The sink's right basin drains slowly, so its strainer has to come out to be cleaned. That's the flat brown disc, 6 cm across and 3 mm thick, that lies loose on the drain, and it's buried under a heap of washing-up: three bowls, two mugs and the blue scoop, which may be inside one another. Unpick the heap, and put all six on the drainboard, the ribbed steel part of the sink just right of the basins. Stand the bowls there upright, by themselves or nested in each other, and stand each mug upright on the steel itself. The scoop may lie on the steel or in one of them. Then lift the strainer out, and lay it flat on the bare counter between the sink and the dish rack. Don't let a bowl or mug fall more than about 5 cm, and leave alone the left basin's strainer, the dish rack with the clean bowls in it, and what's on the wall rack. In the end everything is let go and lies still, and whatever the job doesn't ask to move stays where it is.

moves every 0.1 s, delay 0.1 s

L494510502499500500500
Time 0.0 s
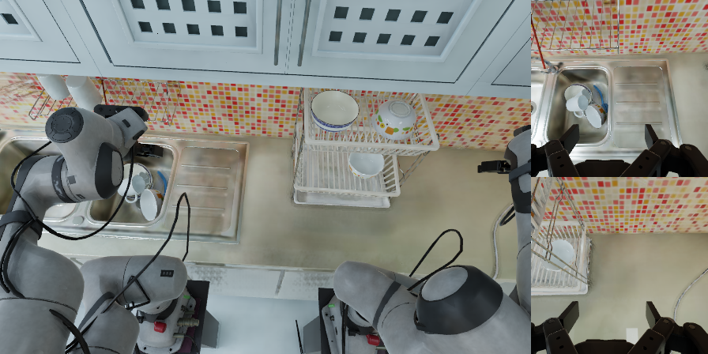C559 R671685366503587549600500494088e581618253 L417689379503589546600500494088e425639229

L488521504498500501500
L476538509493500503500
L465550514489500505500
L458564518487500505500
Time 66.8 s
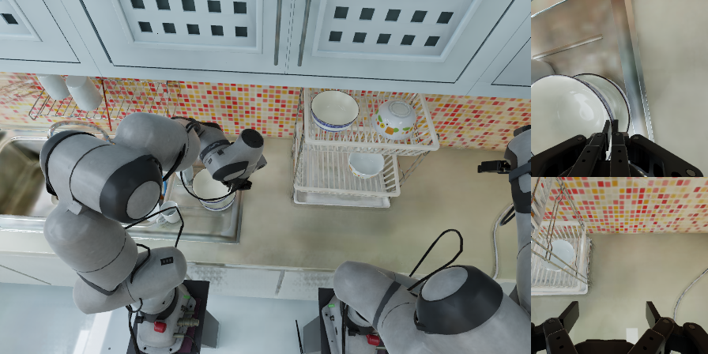C559 R671685366503587549600500494088e581618253 L475761388476597506594525478006e434617316

L509515500
L508516500
L508515501
L507513502
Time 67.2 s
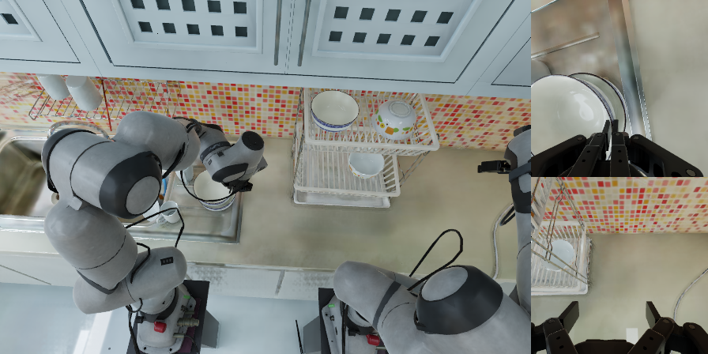C559 R671685366503587549600500494088e581618253 L476763388476597506594525477006e433617318

L507511502499500498523
L506509503499500498523
L507508503500500498522
L507508502499500498512
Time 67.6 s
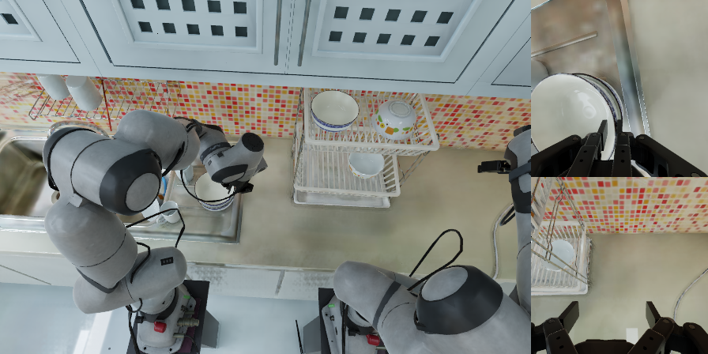C559 R671685366503587549600500494088e581618253 L476764387476597506594525477022e433618320

L507508502
L507507501
L505506501
L504504501
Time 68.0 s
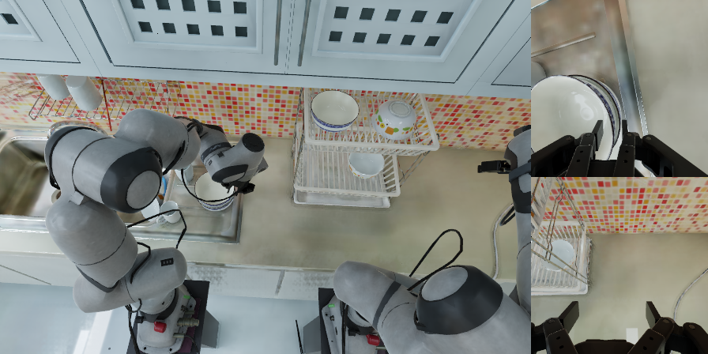C559 R671685366503587549600500494088e581618253 L477765388477597506594524477029e433619321

L502502501
hold
hold
hold
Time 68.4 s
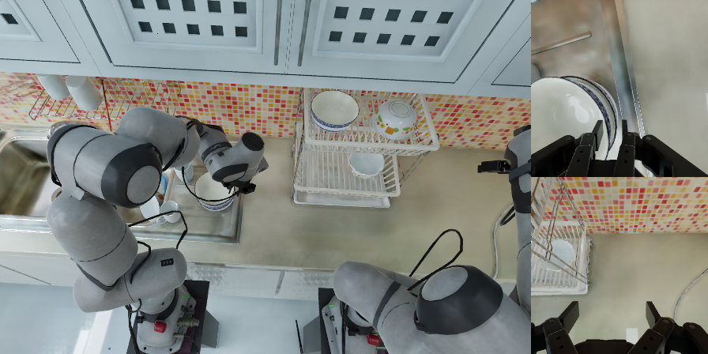C559 R671685366503587549600500494088e581618253 L478766388478597505595522477029e432619323

L499498499
L498499499
L498499499
L498499499
L498499499
L498499499
L498499499
L498499499
L498499499
L498499499
L498499499
L498499499
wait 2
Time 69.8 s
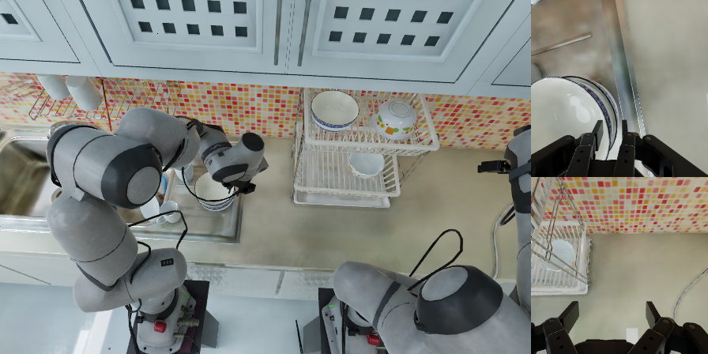C559 R671685366503587549600500494088e581618253 L477766388478597505595523477029e432619323

hold
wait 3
L504490499
L506480499
L502471498
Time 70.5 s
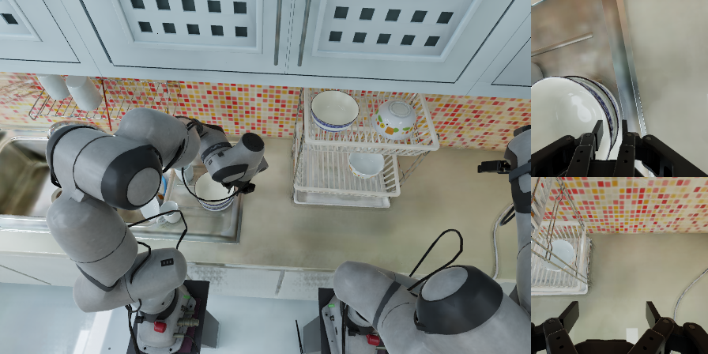C559 R671685366503587549600500494088e581618253 L478765388478597506595523478029e433618320

L494466499500502499500
L478468499500504500500
L465473498500506500500
L447479498501509499500
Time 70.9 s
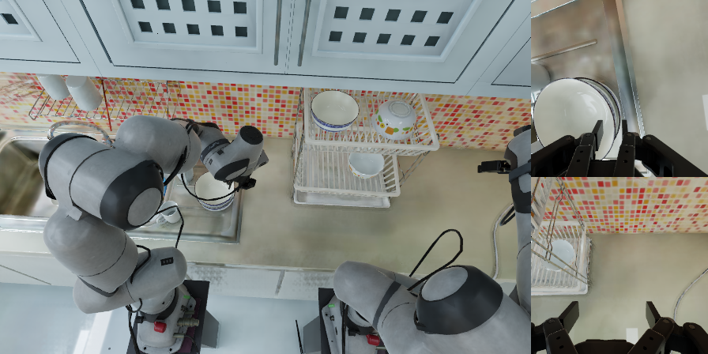C559 R671685366503587549600500494088e581618253 L477757389480598507595521477029e436616311

L435483499502511497500
L421488501502513495500
L412491502503514494500
L411498501503516493500
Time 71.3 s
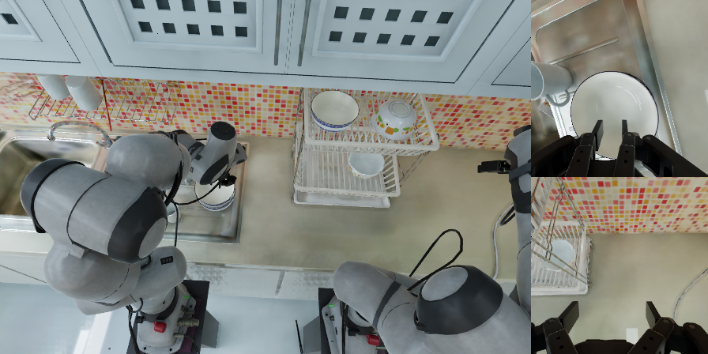C559 R671685366503587549600500494088e581618253 L454752391485598510592518466029e438613297

L414505499503518492500
L421515497503520491500
L426523497503521490500
L431533498503522490506
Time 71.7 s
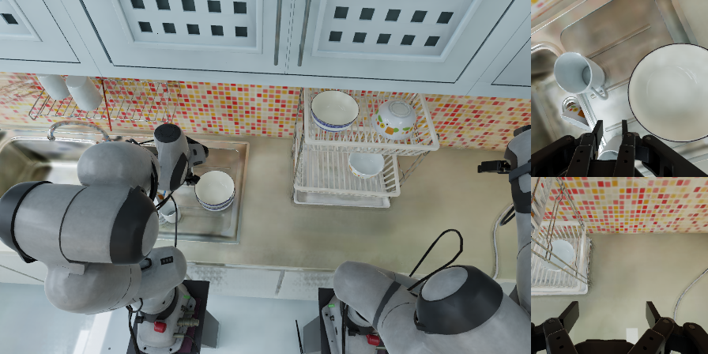C559 R671685366503587549600500494088e581618253 L426753392494598517586513452029e433613294

L434542499503523489506
L436551502503524489507
L433556505503525489500e462517580
L425561512504526489500e457525589
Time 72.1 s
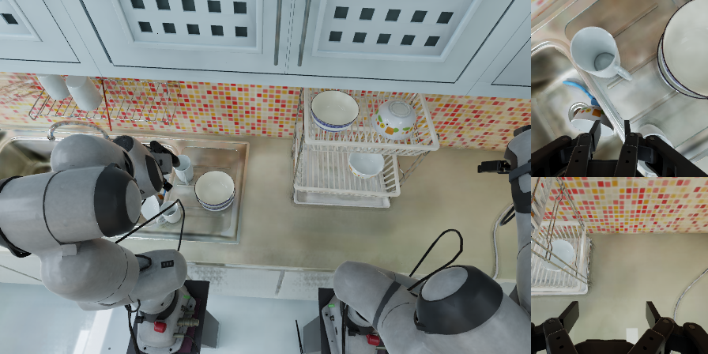C559 R671685366503587549600500494088e581618253 L410759390505598521579508439037e426613300

L416565518505526489500e449534595
L408571524506526488500e439544599
L403576529506525487500e429554598
L406578533506522488500e425563592
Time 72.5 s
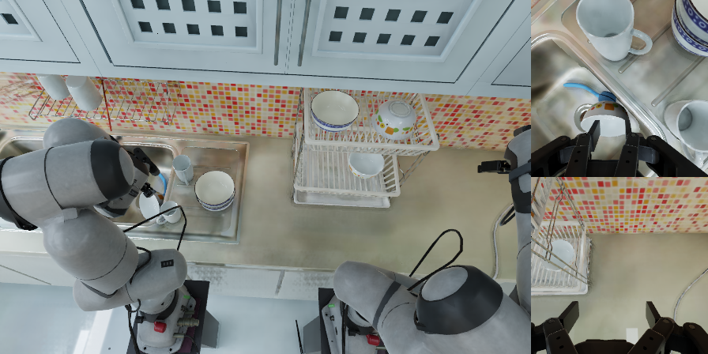C559 R671685366503587549600500494088e581618253 L393769392515596522567506426038e417617315

L414579536506519489500e425569583
L443571533504513491500
L472561530503509493500
L493542524502506494500
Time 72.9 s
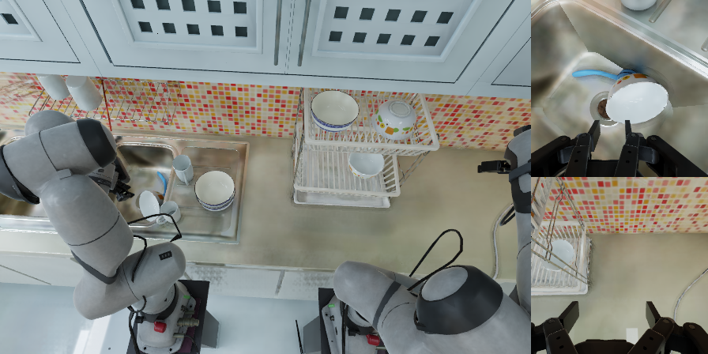C559 R671685366503587549600500494088e581618253 L368786398525594522555505416038e401630334

L504526518502504495500
L506514513502502495500
L507508509503502495500
L507507507502502496500
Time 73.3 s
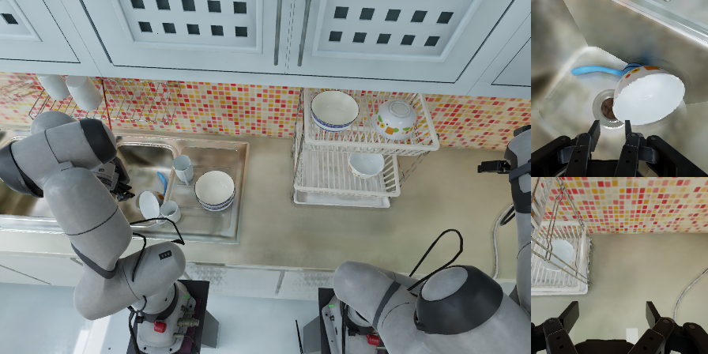C559 R671685366503587549600500494088e581618253 L365793402527594522552505415038e397637341

L507507506502502496500
L505507504501501496500
L503507503
L501505501
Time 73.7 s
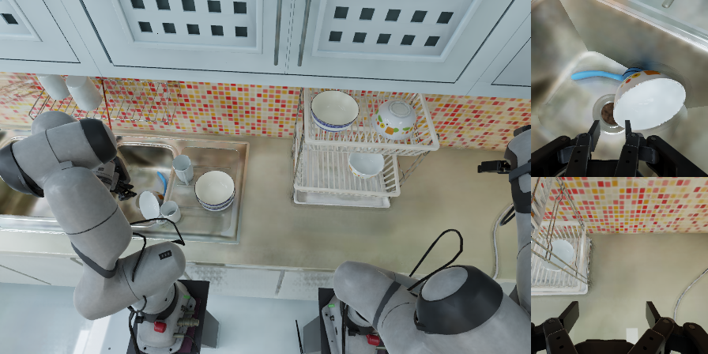C559 R671685366503587549600500494088e581618253 L368794403530593522551504414038e396638341

L499502500
hold
hold
L500498500
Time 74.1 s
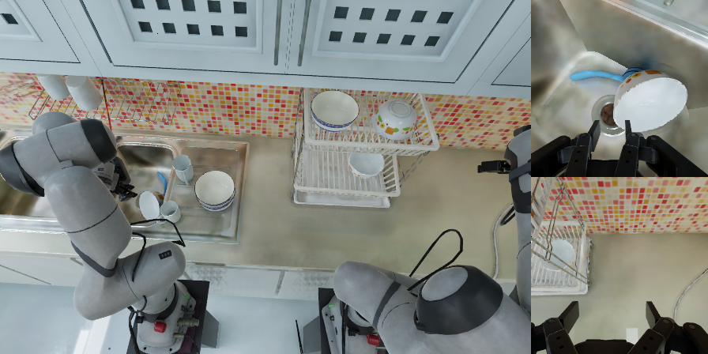C559 R671685366503587549600500494088e581618253 L367795403531592522551504414038e396639342

L501498500
L501498499
L501498499
L501498499
L501498499
L501498499
L504508502
L507517504
L509526506
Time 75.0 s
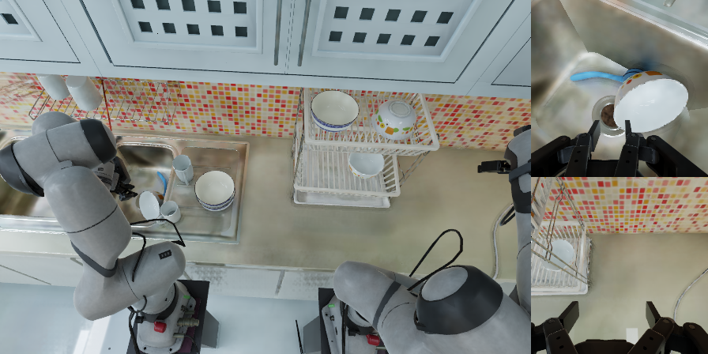C559 R671685366503587549600500494088e581618253 L368795404532592523551504414038e396639342

L508532507
L503532507
L499530507500500503500
L497526507500499503500
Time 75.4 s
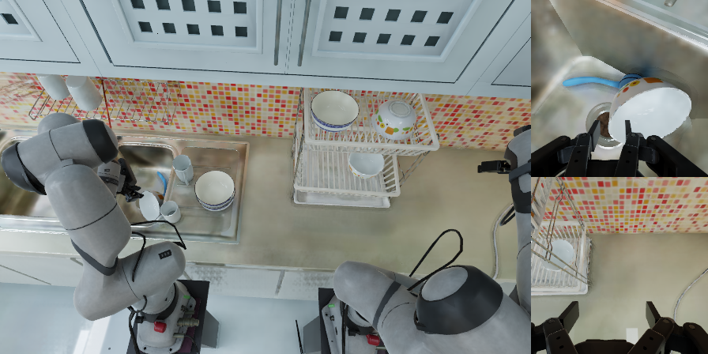C559 R671685366503587549600500494088e581618253 L373801405534591523551503414038e395643345

L496523506500499503500
L496520505500499503500e489515506
L495517504500500504500e489513504
L495517504500500504500
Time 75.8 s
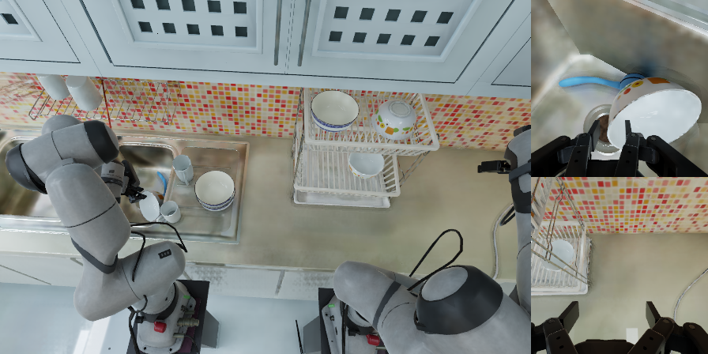C559 R671685366503587549600500494088e581618253 L374805406534591523551503414038e393646347

L495517503500500503500
L495515502499500503500
L495514501499500503500
L495513501499500504500
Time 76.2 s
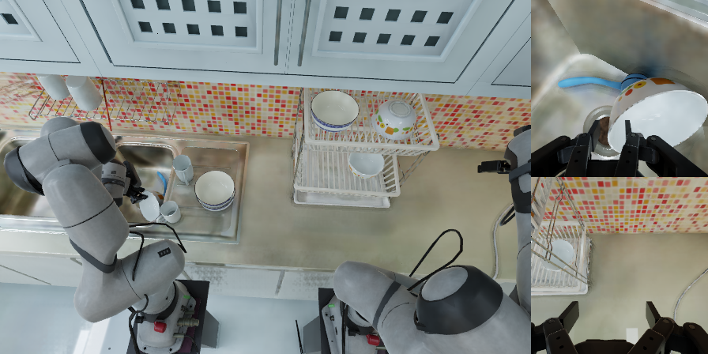C559 R671685366503587549600500494088e581618253 L374807407534591524552503414038e391648347

L495512501499500504462
L494511501499500503462
L494510501499500503466
L494509500499500503476
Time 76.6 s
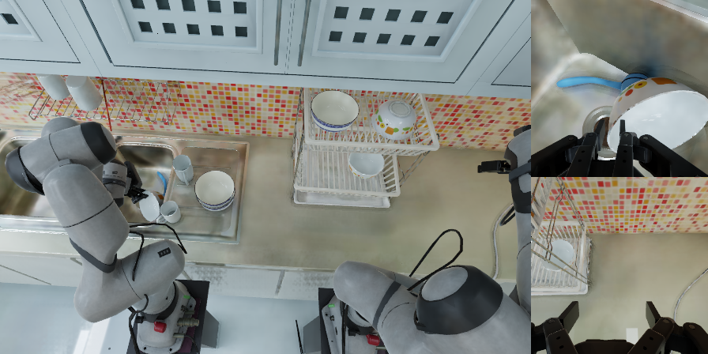C559 R671685366503587549600500494088e581618253 L374808407533591524551503414019e391648348

L494509500499500503486
L495508500499500503492
L496507500500500503493
L497506501500500502493
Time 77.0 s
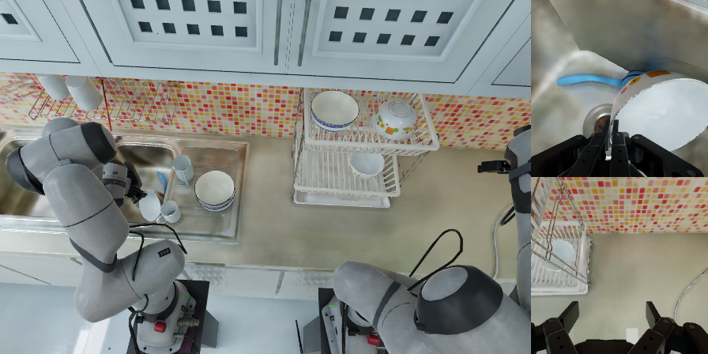C559 R671685366503587549600500494088e581618253 L373809407532592523552504414007e390649348

L499504501
L500503501
hold
hold
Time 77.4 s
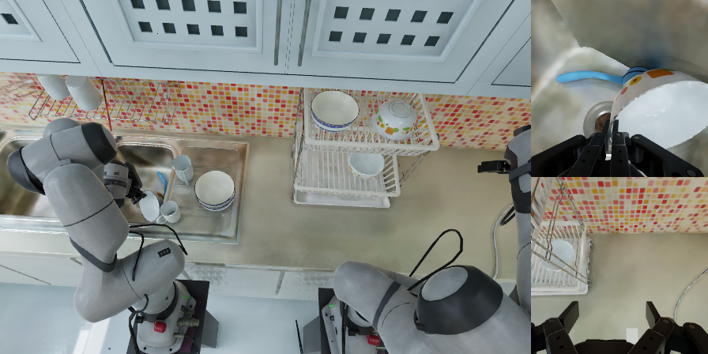C559 R671685366503587549600500494088e581618253 L373810407531592523551504414007e390650348

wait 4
L500491500
L498482499500499499493
L495472499499496497493
L492463498499494495493
L487450495497490491493
L484440490496487487493
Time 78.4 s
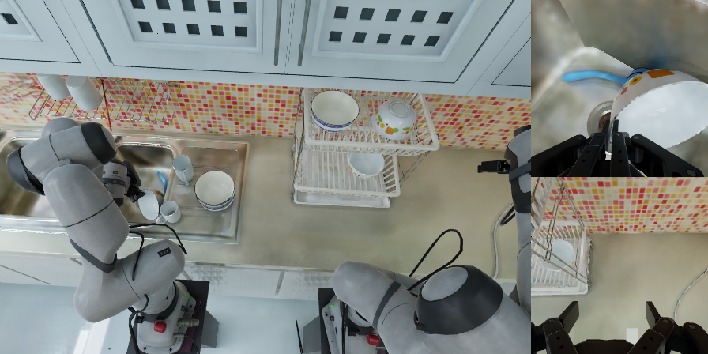C559 R671685366503587549600500494088e581618253 L371808408531592525555504416007e390648347

L482431484492481482493
L482425480489477478493
L493424476485474476493
L503425474482473476493
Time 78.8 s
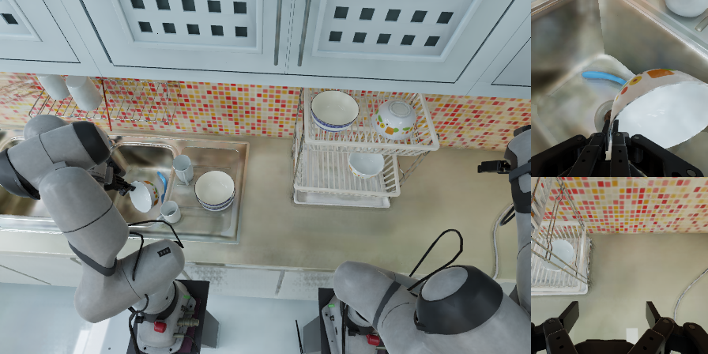C559 R671685366503587549600500494088e581618253 L364790407541587527572487431007e391640341

L524430472478474478493
L541434470475475480493
L558439467474477483493
L569442465473478486493
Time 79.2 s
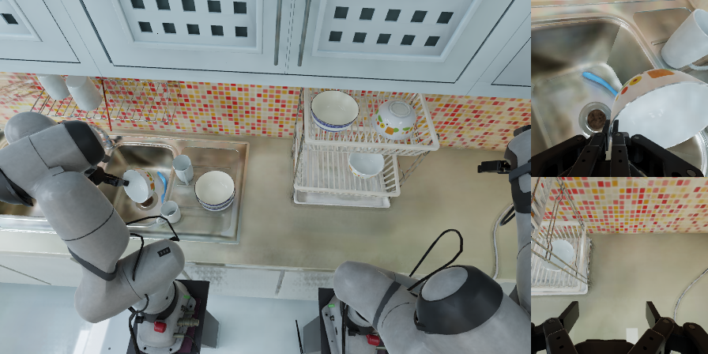C559 R671685366503587549600500494088e581618253 L369775404552583523582461457007e396632333

L576445463473479488493
L579446462473480489493
L579448460474481490493
L578449460474481491493
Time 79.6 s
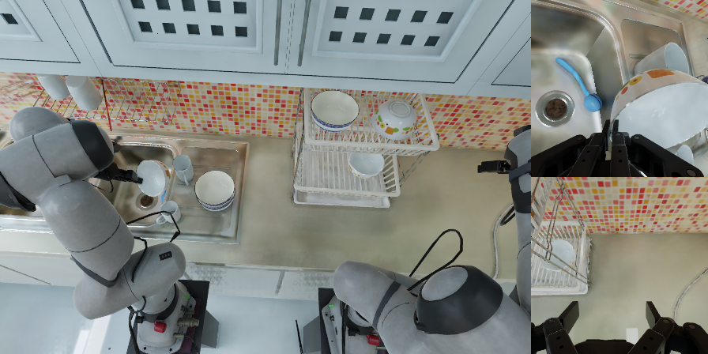C559 R671685366503587549600500494088e581618253 L387765400556582515583447483007e404624327

L577451459474481492493
L578452460474481493493
L577454461473481494493
L576455461473481496493
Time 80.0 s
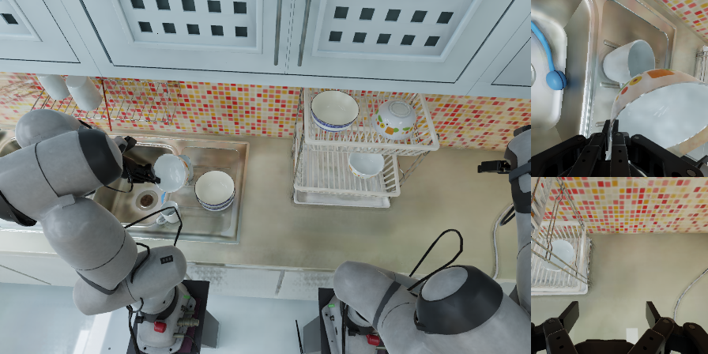C559 R671685366503587549600500494088e581618253 L411754393560580506578440516007e415617315

L572459462472482499493
L567462463472482501493
L560467464472482504493
L553472466473483507493
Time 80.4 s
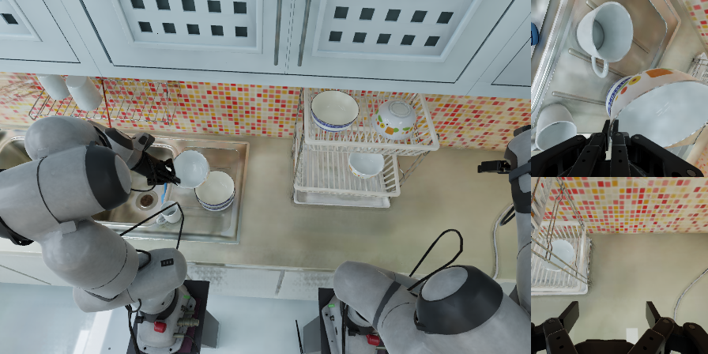C559 R671685366503587549600500494088e581618253 L430747389560580498573446542007e421614306

L545479468474484509493
L539485469475485510493
L531497472478486510493
L525506474480488510493
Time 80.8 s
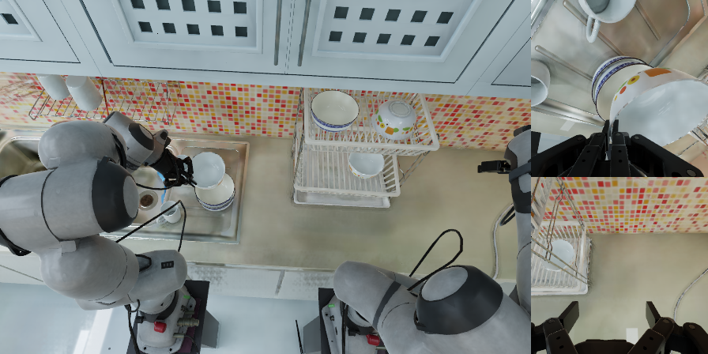C559 R671685366503587549600500494088e581618253 L445743384555583488567464565007e426613300

L514515478485492509493
L505521483490495507493
L498516488494497505493
L495510490495498504493
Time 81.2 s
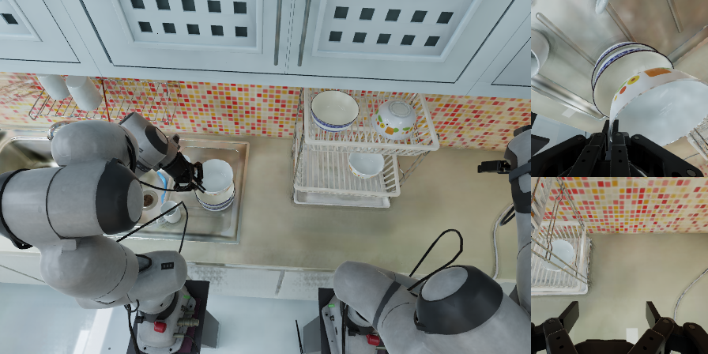C559 R671685366503587549600500494088e581618253 L451749380551584482563477574007e427613302

L495502492497499503493
L495498493498499503493
L496496494498499503493
L496496493498499503493
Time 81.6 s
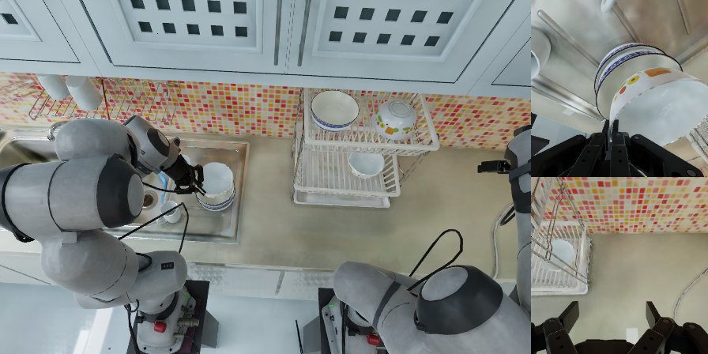C559 R671685366503587549600500494088e581618253 L451750379551584481563479575007e427613304

L496495493498500503493
L497495494
L498495495
L499496495
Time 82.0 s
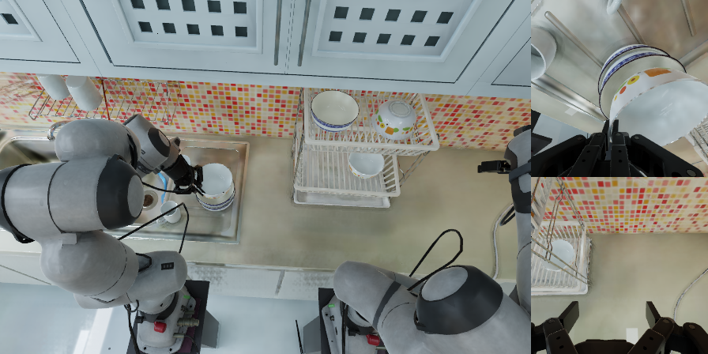C559 R671685366503587549600500494088e581618253 L450750379549585480563481575007e427613303

L500497495
L500498496
L501499497
hold
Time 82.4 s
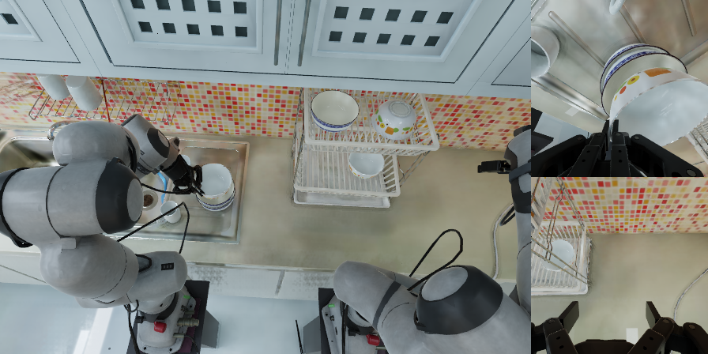C559 R671685366503587549600500494088e581618253 L450749378549585480563482575007e427613301

hold
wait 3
L500507502502500500493
L501512503504500501493
L501516503505500501493
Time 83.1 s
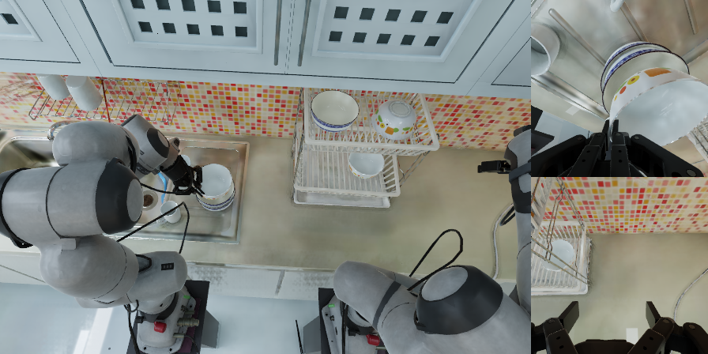C559 R671685366503587549600500494088e581618253 L450749377549585479563482575007e427613301

L501519504505500501493
L501519505505500500493
L502518507505500499493
L503517508504499499493
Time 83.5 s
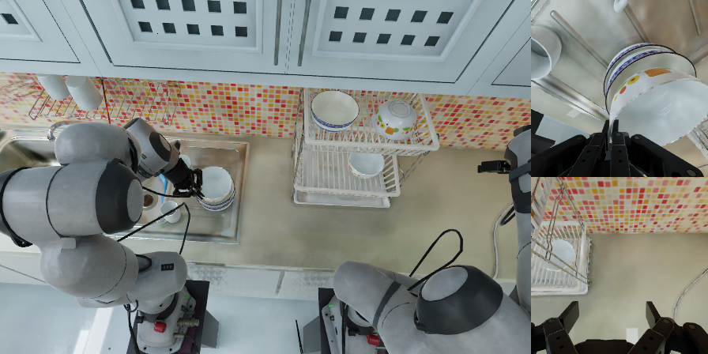C559 R671685366503587549600500494088e581618253 L449753376547586481564482575007e427613302

L503516508504499499493
L503516508504499499493
L503514508504499499493
L503513507504499499493
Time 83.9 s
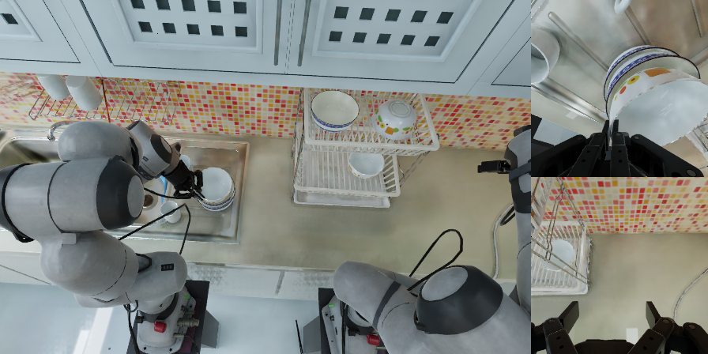C559 R671685366503587549600500494088e581618253 L449755377547586481564481575007e427613304

L503511507503499499522
L503510507503500499522
L503509507503500499521
L503509507503500499511
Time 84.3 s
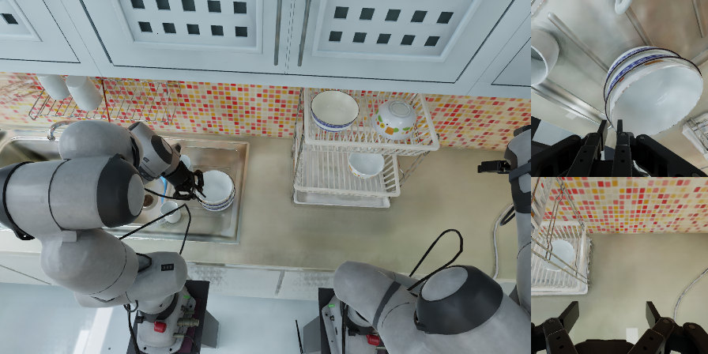C559 R671685366503587549600500494088e581618253 L449756377547586481564481575027e427613304

L503509507503499499500
L503509507503499499500
L503509505
L502507503
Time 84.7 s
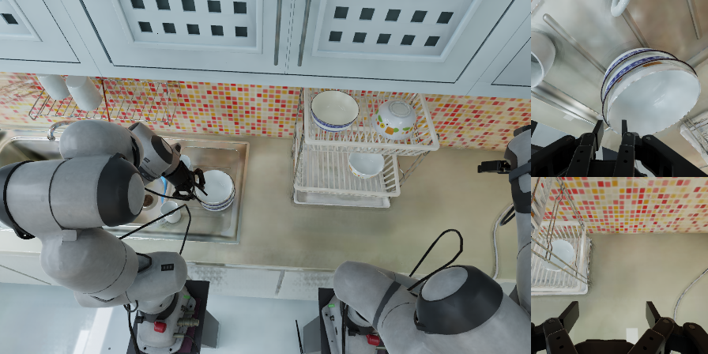C559 R671685366503587549600500494088e581618253 L450756378548586483563479575029e427613305

L501505501
hold
hold
L499498501
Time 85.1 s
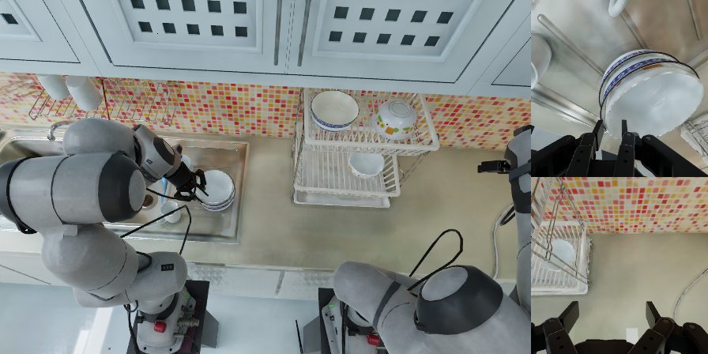C559 R671685366503587549600500494088e581618253 L450758378548586484563479574029e427614307

L499498500
L499498500
L499498500
L499498500
L499498500
L499498500
L500498500
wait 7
L495491500
L491483502
L484476504500501500500
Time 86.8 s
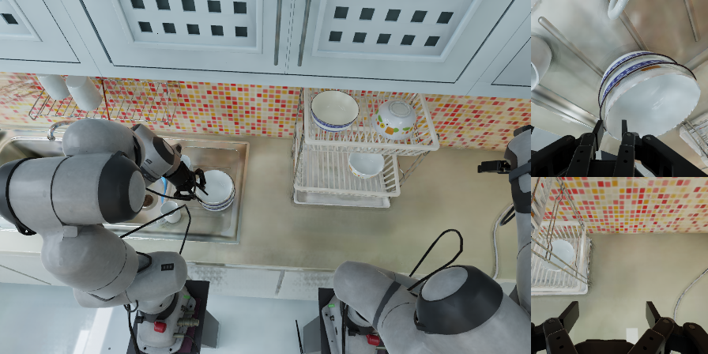C559 R671685366503587549600500494088e581618253 L450757379548586485563478575029e427614306

L478472504501502500500
L465480507504504501500
L456490509506506501500
L445509513510508501500
